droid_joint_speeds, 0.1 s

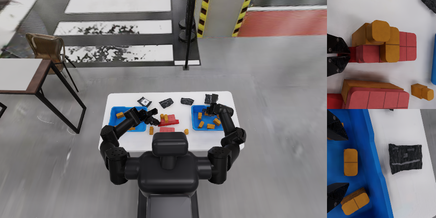R joints -44 -35 36 -58 -79 52 -35, 588 -368 72, 41 -11 -90, -26 -97 0, 77. L joints -49 30 -71 -64 17 17 -46, 504 77 38, 9 -56 -82, -99 -14 -1, 4. Camera -197 2 1437, 52 2 -86, 0 -100 -2

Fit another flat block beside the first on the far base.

[-0.30, 0.32, 0.29, 0.83, 0.44, -0.28, 0.60, 0.25, 0.00, 0.00, 0.00, 0.00, 0.00, 0.00, 0.00, 0.97]
